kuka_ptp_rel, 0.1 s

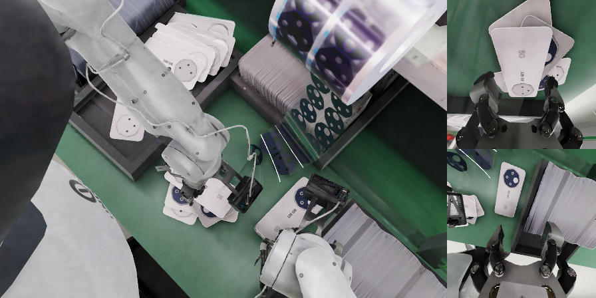R joints -25 -22 6 -130 -22 47 61, 336 -224 144, 34 4 -94, 30 -95 7, 81. L joints 5 -81 31 -89 12 5 -56, 298 23 23, 0 0 -100, -99 -15 0, 90. Camera 159 -178 965, 23 22 -95, 70 -71 0

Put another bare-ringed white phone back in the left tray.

R: GRIP(82.1)
L: PTP_REL {A1 0.11, A2 -0.06, A3 0.06, A4 0.06, A5 0.04, A6 0.11, A7 -0.01}
L: GRIP(87.6)
